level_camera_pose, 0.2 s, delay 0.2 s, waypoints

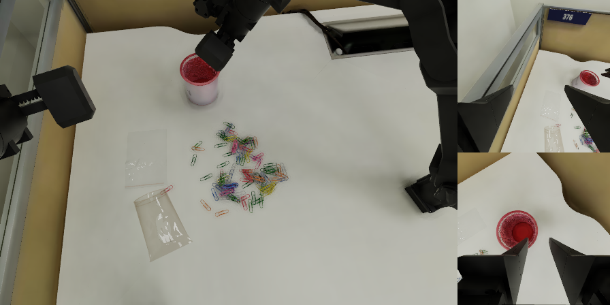R -23 463 453, -41 88 23, 49 0 87, 35. L -274 309 201, -31 66 69, 92 1 40, 86. Camera 598, 0 92 39, 100 0 0
R494616363459588523549500587035 L431577300469566569592501540086

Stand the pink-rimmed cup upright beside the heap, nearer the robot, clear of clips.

R489627365460588523550500587030
